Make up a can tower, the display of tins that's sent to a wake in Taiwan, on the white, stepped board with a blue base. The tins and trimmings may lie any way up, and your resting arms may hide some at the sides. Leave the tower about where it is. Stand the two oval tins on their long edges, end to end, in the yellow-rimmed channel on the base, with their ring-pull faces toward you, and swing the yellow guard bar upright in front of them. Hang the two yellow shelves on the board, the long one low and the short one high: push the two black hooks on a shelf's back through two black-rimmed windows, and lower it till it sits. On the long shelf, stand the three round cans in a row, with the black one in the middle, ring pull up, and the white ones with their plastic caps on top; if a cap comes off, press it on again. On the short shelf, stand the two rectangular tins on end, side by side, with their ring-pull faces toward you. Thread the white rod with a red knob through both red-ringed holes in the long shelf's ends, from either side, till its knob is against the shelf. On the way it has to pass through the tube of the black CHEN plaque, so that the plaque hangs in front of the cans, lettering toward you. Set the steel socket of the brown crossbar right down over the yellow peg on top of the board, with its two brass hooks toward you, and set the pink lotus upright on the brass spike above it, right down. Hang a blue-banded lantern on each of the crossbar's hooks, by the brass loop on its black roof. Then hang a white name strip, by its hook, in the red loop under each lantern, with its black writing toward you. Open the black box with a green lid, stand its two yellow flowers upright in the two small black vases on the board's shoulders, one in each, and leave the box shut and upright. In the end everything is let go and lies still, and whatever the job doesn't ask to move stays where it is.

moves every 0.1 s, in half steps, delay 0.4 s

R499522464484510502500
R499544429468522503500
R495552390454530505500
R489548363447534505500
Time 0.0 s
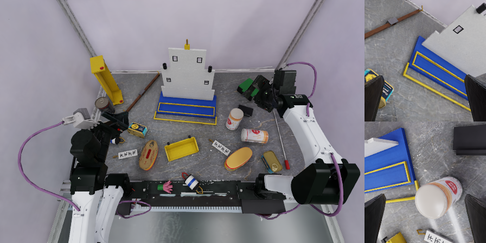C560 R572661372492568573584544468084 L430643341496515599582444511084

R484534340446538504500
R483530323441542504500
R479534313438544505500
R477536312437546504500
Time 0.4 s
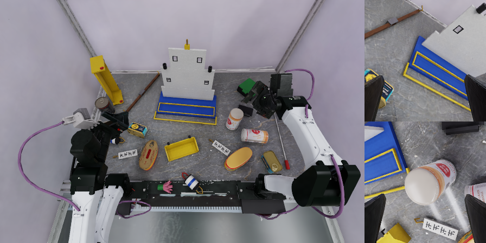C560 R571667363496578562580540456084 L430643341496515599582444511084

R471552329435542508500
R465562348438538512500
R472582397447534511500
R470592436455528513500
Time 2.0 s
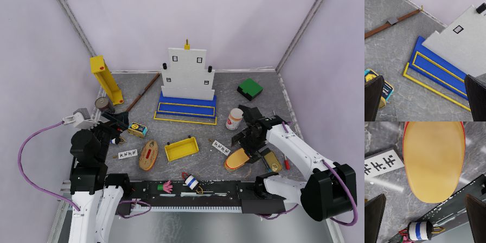C560 R559694317498600501553502415084 L430643341496515599582444511084

R505502494
R503502497
R503502497
R503500497
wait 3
R500516500503492503500
R497534501505484509500
R496554505507486510500
R490560513509490509500
R482556520509494509500
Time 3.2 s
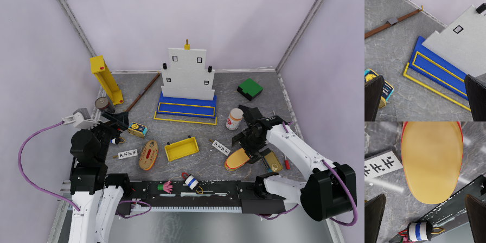C560 R560695316498600500553501415084 L430643341496515599582444511084

R480552520507496508500
R485544509502502505500
R490534507502506505500
R490518508502504505500
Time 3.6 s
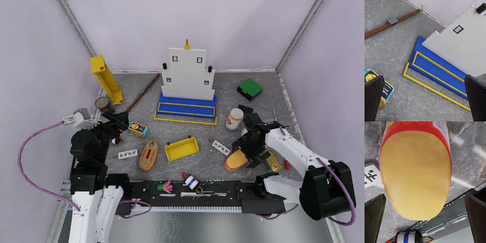C560 R561703314498600498557500418084 L430643341496515599582444511084

R489508510504504506500
R487502509504504506500
R487500509505504504500
R488500508502504505500
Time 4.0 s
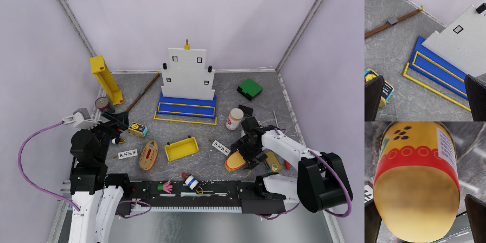C560 R561710313498600497557499418084 L430643341496515599582444511084

R488500508502502505500
R490500507
R490500507
R494500504
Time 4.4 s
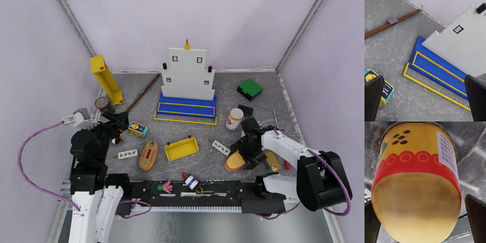C560 R561710313498600497556499417084 L430643341496515599582444511084

R497498503
hold
hold
R501498498500500500460
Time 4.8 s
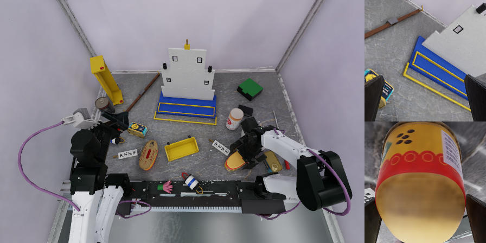C560 R560711314497600498555500417084 L430643341496515599582444511084

R502498496498500499460
R503480493496500498460
R504460491497500497460
R504446491497500497460
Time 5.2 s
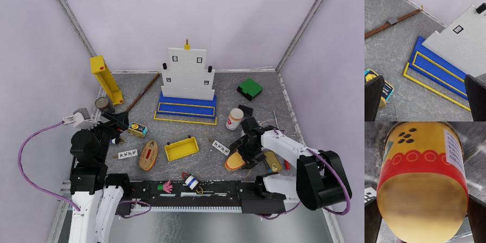C560 R560711314496600498555500417079 L430643341496515599582444511084

R503434499501500498460
R500446511506500501490
R500462511506498501490
R499476506
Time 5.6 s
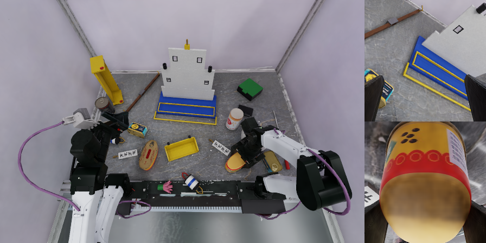C560 R560709313496600496555498416069 L430643341496515599582444511084

R499480506
R499480508
R500480511
R500480511
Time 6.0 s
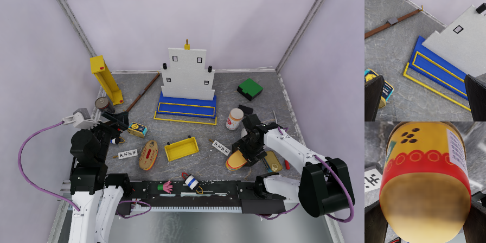C560 R560704314496600497555500416069 L430643341496515599582444511084

R500482511
R500488504
R502496501
hold
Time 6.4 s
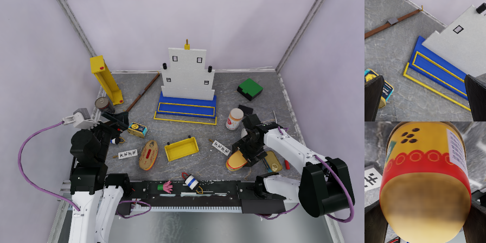C560 R560704314496600497555500416069 L430643341496515599582444511084

hold
hold
hold
R486482507500504511490 L497498503503492499486
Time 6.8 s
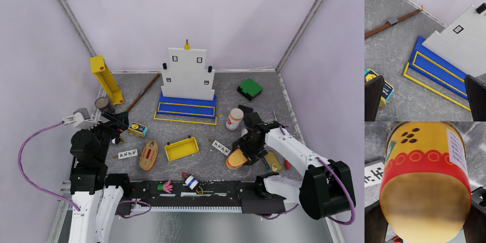C560 R560702315495600499555502416069 L430643341496515599582444511084

R470460513498510523490 L495498506503484497486
R455432528500512539490 L505498509505484498490
R443412538499514550490 L511496509506484496500
R434392558502518560490 L519490511509484495500
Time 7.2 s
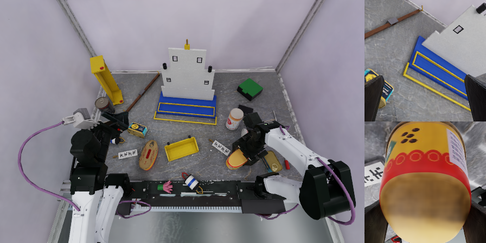C560 R560701314496600499555501417069 L430643341496515599582444512082

R424378571503518567490 L526484511511484494500
R415374596505520572490 L539478511514486493500
R410374613508520576490 L546474510515484491500
R399378623509516578490 L569470511516486490500
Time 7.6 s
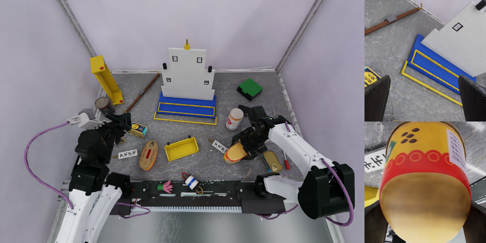C560 R556692320483598502550511414069 L434644341495515599582445512071

R392382629510512579490 L589470512517488486500
R385384628510508579490 L615462512518494489500
R382384625510506581490 L631454511520498489500
R384388601508502576490 L641456509518500489500
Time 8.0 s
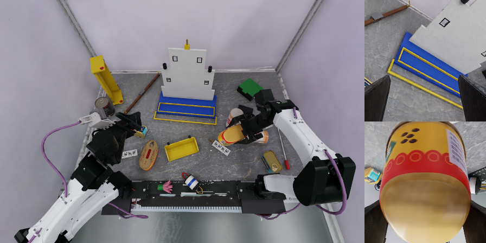C560 R546675335457590509537527411069 L445643342499512599583444508071

R390392580505498572490 L644454508518504490500
R408396553502496564490 L644448508518504489500
R421400535501492557490 L643450505517506488500
R443414518502492545490 L633452503516506490500
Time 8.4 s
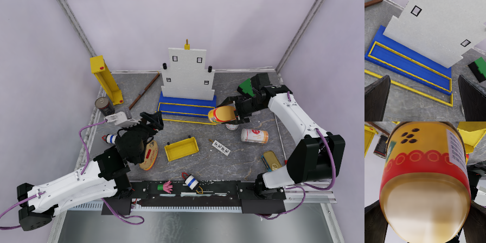C560 R534664354435574515522538410069 L467644343504508600584446501071

R458426505502490534490 L624456503513506491500
R471442500504490526490 L604462503511506494500
R477452498505490524490 L591466502509506495500
R479462497504490521490 L572476500506506496500
